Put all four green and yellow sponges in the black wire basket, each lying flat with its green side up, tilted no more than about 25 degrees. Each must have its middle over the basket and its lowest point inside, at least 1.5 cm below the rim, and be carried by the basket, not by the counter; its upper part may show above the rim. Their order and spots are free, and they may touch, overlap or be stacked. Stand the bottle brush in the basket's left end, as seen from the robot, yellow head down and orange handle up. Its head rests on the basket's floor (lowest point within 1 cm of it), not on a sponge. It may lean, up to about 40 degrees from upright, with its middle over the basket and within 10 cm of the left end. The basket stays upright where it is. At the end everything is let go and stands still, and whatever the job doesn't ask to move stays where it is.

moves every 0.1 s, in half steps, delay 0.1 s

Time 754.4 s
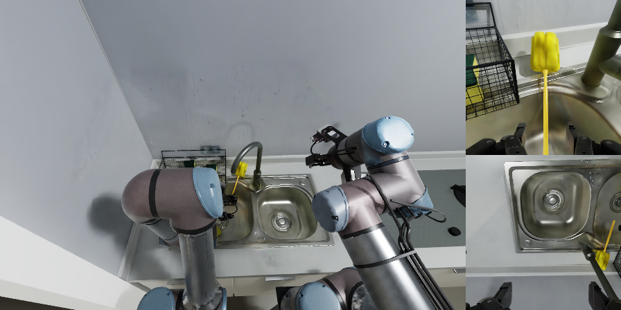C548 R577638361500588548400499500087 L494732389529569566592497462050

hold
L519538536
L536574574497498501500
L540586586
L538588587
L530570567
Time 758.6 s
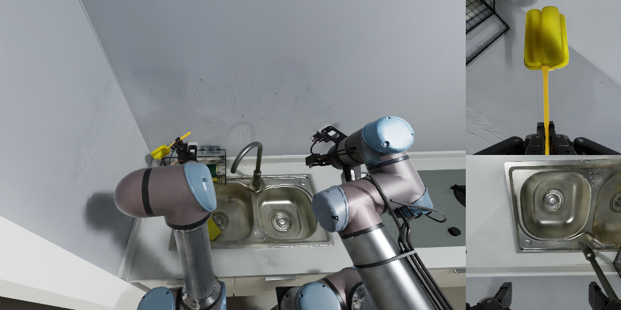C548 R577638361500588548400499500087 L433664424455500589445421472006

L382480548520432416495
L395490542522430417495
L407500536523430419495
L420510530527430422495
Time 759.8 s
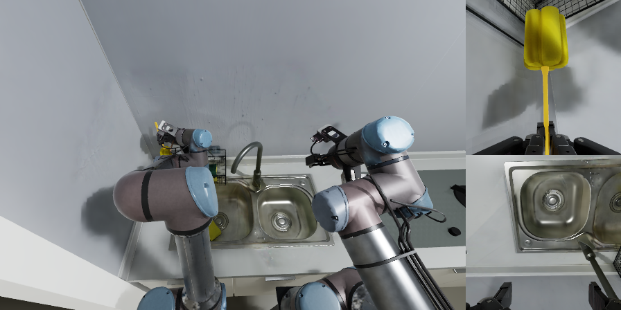C548 R577638361500588548400499500087 L407670435420537548445487418006

L496508499
L496504499
L496504499
hold
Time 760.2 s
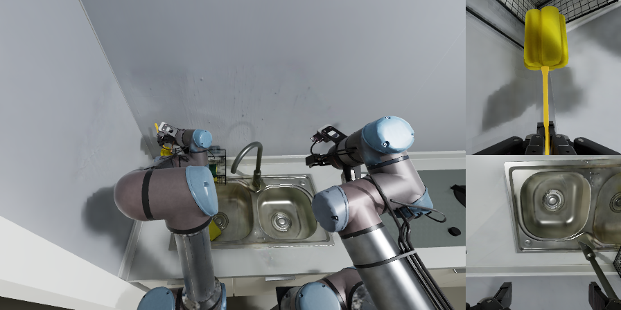C548 R577638361500588548400499500087 L407672435420538547445488417006

hold
hold
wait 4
L504550495499500504495
L507604492497502509495
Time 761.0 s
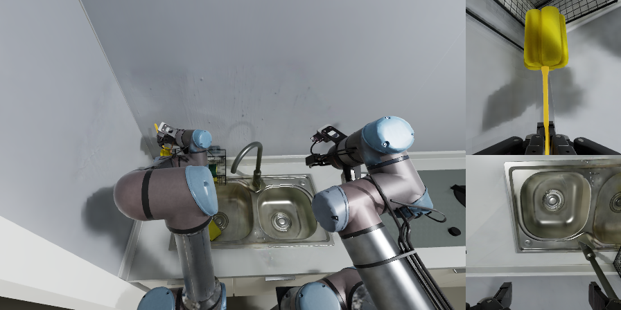C548 R577638361500588548400499500087 L407672435420538547446488417006

L506626494497500508495
L506632496499500504495
L503608497
L503582499
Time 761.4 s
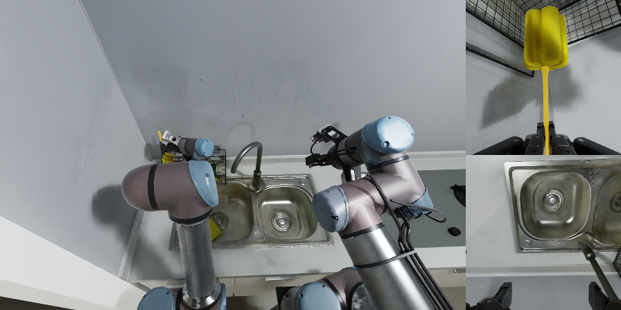C548 R577638361500588548400499500087 L407685434419537547446486417006

L501554498
L502536501
L502520501500500500535
L502512501500500500535
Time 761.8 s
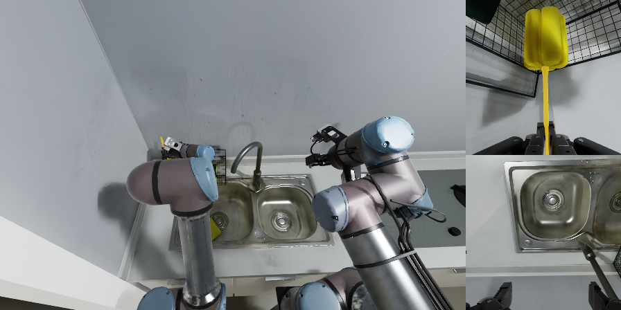C548 R577638361500588548400499500087 L407693434419537546446486417006

L502506501500500500535
L502502501502500501535
L500500500502500501527
L500500500502500501511
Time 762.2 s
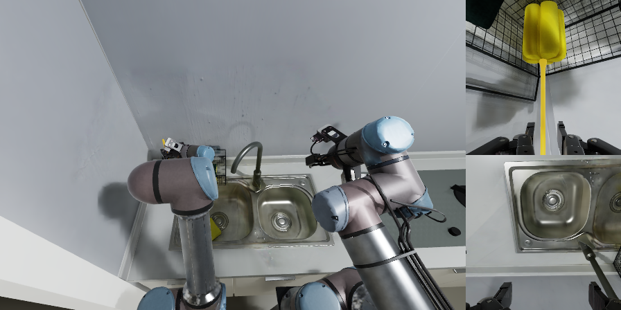C548 R577638361500588548400499500087 L407695434419537546446486417035

hold
hold
hold
hold
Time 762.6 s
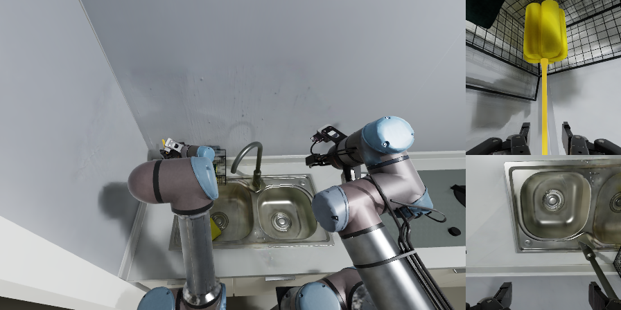C548 R577638361500588548400499500087 L407695434419536547446486417040

R446552498 L544480475
R393606497 L587460449
R354650494 L589454450499502489500
R332678489 L577452459498502480500
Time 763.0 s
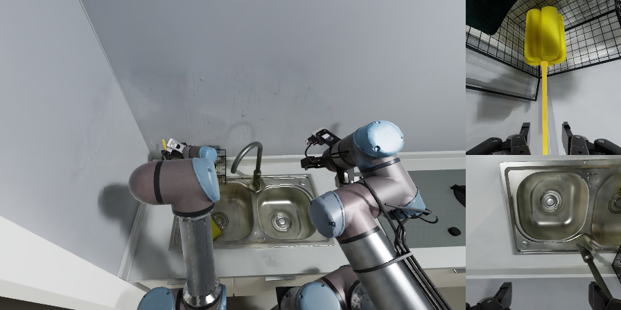C548 R571643361500588547400499500087 L411693432419537547446486417040

R333692481 L550450479492508455500
R340698473 L530446498487512434500
R352702464 L513434511483512431500
R360706458 L502424520483512433500
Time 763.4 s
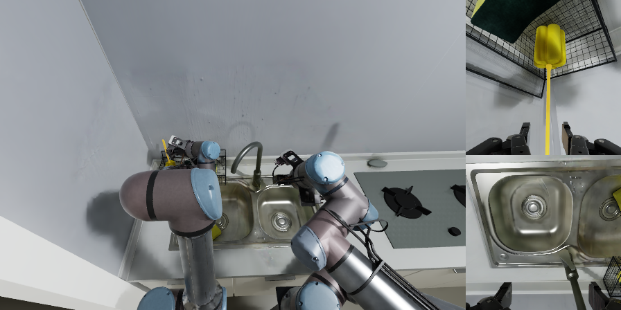C548 R551665359500588547400500500087 L419687429427549548442492419040

R359704460497498503500 L495424521487508451540
R356702463494496506500 L490428522491506465540
R345694472479486512500 L492446516494502479540
R333686481466476518500 L494462513498502489540
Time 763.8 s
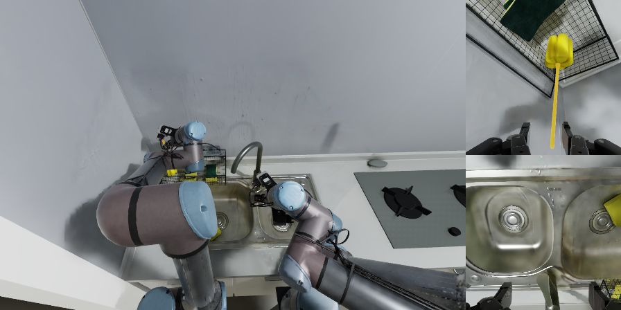C548 R534689355498589546400498499087 L419679432442567547437501422045

R323678492458466513500 L496476507499500496539
R317672503453458507500 L497486503501500498523
R314668512454452499500 L497490501501500498508
R310664517455448491500 L497494501501500498508
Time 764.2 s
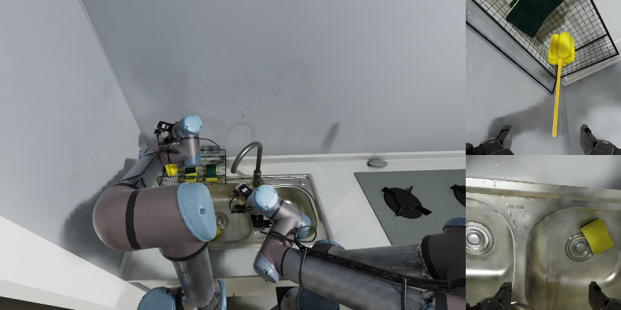C548 R513711354489595531401492488087 L418676433445569546437502422082

R311664522453444484500 L498494499
R310664524451440477500
R323660522449436470500
R334656521447434465500
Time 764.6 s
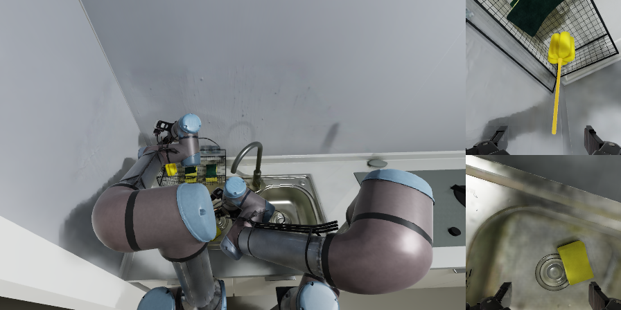C548 R490730356490599509406494467087 L418675433445570546437503422088

R368636514455442465500
R397616509462452470500
R433592505474466478500
R458572500482478485500
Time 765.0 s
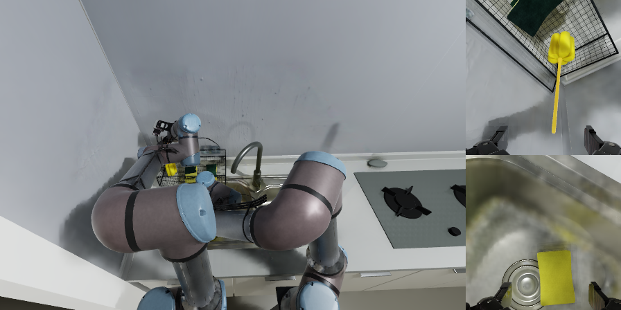C548 R473746358505599489416498446087 L418675433445570546437503422088

R477548499490488492500
R488530498495494496500
R494518498
R496510499
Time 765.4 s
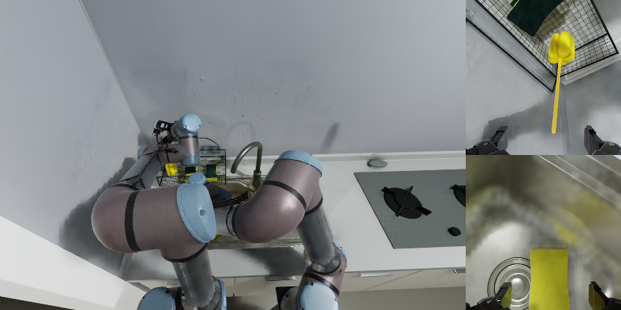C548 R469753358510598484420498440087 L418675433445570546437503422088

R498504499
hold
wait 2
R508552488
R519604475
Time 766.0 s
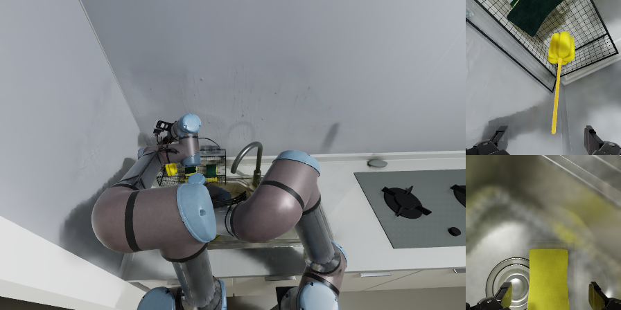C548 R469754358510598484420498440087 L418675433445570546437503422088

R520622473
R519622475
R515596480
R511570487
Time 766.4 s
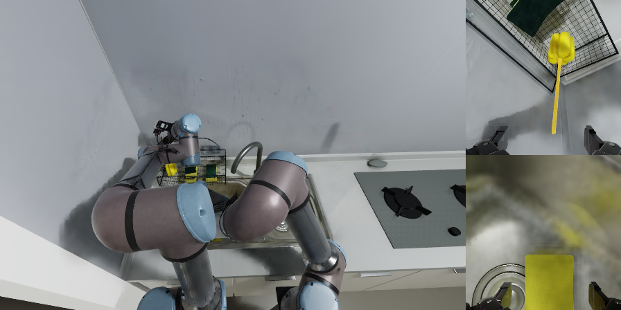C548 R471767356510598484420498439087 L418676433445570546437503422088

R508546490498502499494
R506530494498502499494
R504518495498502499460
R503512497500500500460
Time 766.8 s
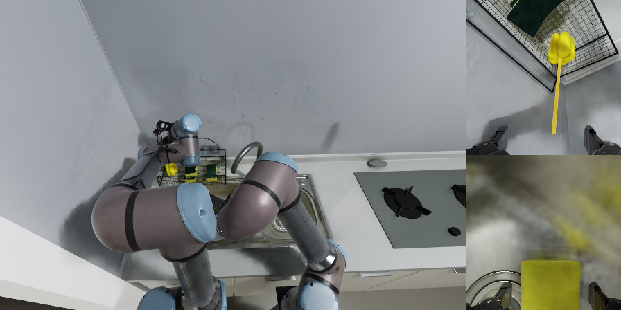C548 R471773354510598484420498440086 L418676433445570546437503422088

R504506499500500500460
R504504499500500500460
R504502499500500500460
R504502499500500500460
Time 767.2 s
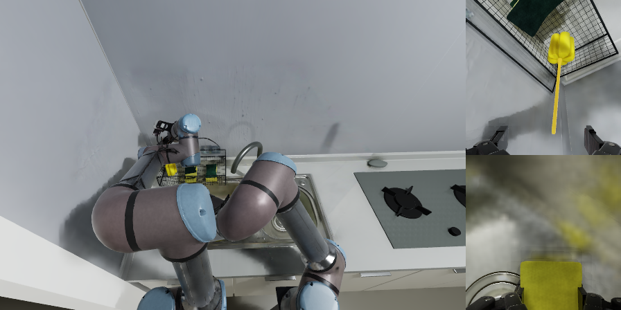C548 R471774354510598484420498440056 L418676433445570546437503422088

R503500499500500500460 L532492469482502477500
R502500501500500500460 L564482435464506456500
R507442504506502508490 L589468408446508435500
R510382508511504517490 L603458390433510424500
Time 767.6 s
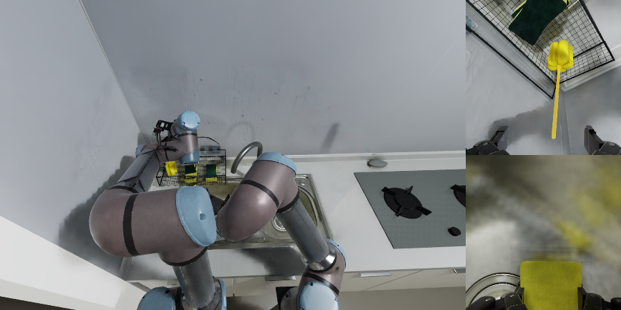C548 R472774354510598484420498440056 L421675430451576542436502423088

R518334515528508541490 L620444372427510422500
R527304520546512564490 L630430361423510423500
R533296522556516576490 L643416348422510427500
R537294521564518583490 L651406338418510430500
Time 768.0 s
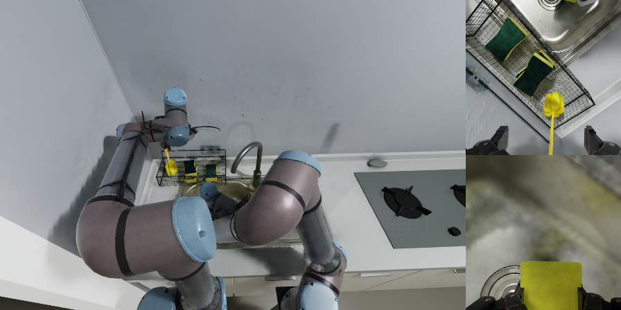C548 R474758356495600493419492441056 L434670417480596518433500426088

R538286519566520584490 L654398335416510435500
R537278517569522583490 L656394336413508439500
R531268515570522579490 L649394342410506442500
R526260511571522577490 L644394351409506446500
